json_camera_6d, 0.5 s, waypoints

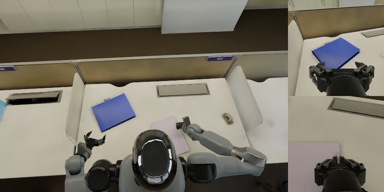R 275 228 1406, -18 -2 98, 95 -27 16, 9. L -317 258 1187, 20 -41 89, 97 20 -12, 102. Camera 1344, 0 -52 -85
{"right": {"position": [0.275, 0.228, 1.406], "rotation": [-0.265, -0.962, -0.065, 0.948, -0.273, 0.164], "gripper": 0.009}, "left": {"position": [-0.317, 0.258, 1.187], "rotation": [0.131, -0.890, -0.437, 0.972, 0.202, -0.121], "gripper": 0.102}}

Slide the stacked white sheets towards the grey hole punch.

{"right": {"position": [0.332, 0.137, 1.443], "rotation": [-0.030, -0.998, -0.060, 0.999, -0.031, 0.014], "gripper": 0.000}, "left": {"position": [-0.317, 0.258, 1.187], "rotation": [0.131, -0.890, -0.437, 0.972, 0.202, -0.121], "gripper": 0.102}}
